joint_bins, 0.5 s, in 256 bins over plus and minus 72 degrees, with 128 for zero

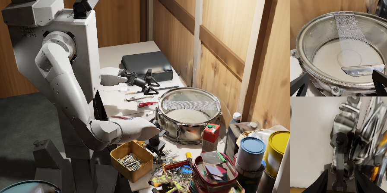R joints -55 -48 97 96 -66 -50 -6, 480 -138 51, 12 16 -98, 81 -58 0, 38. L joints -30 4 2 -125 5 26 1, 450 240 226, 93 -2 -36, -2 -100 2, 89. Camera 580 -1529 1383, -10 82 -56, 99 12 0

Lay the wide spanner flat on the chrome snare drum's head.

129 129 129 125 129 130 129 111 128 128 128 128 128 128 128 252
